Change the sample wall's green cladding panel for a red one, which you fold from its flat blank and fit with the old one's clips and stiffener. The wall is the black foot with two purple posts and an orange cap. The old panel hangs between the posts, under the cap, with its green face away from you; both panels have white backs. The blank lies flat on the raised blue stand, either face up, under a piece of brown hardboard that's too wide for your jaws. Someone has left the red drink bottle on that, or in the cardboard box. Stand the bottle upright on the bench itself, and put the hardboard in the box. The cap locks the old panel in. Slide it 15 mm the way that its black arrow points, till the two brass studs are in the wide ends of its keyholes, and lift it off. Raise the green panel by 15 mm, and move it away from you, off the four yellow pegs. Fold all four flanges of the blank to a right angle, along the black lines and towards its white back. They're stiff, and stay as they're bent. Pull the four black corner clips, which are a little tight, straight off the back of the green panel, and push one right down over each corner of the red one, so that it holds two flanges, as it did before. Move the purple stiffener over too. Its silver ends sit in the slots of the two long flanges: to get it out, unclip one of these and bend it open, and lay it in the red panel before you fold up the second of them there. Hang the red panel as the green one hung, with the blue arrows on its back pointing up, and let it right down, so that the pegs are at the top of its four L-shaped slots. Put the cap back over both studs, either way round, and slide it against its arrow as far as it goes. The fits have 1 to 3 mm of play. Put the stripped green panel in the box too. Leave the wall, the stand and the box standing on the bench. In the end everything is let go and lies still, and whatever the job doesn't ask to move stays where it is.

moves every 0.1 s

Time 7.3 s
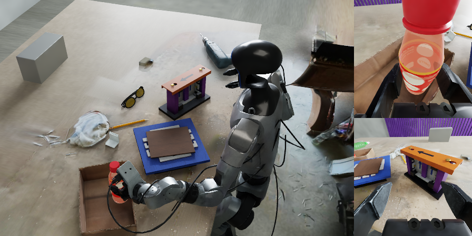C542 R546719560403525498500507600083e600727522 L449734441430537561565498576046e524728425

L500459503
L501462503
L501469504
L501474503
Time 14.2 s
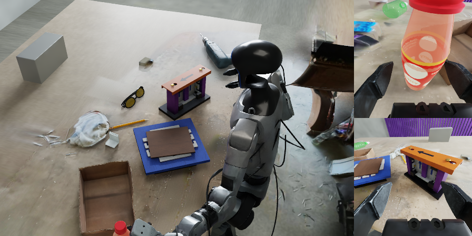C542 R546719560403525498500507600083e600727522 L459745390410538519520497598082e534727417

L522491496
L531488494
Re511492499 L531484494500501504500
Re513491498 L532493495495497498492
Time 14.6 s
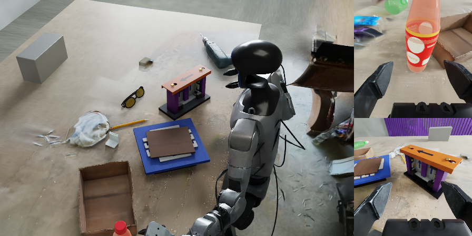C542 R546719560404526499501507600083e601726522 L470744388410540518519498598080e541729417

R499498499 L533503495490494492492
R484494495499497503486 L527506494480493487486
R471492491498494503486 L522506491473492483490
R457491484497489503478 L512493497466496486486
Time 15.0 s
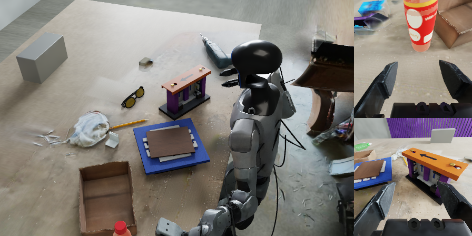C542 R540717559403524494496508600067e600726525 L480748386418557501513517598064e550730418

R452492480497485501485 L507484502463499489490
R450495475498481498478e478496534 L500472514462505496486
R450497472499479496485e475493536 L496467522462508501490
R453500469501479493478 L494466534463512506486
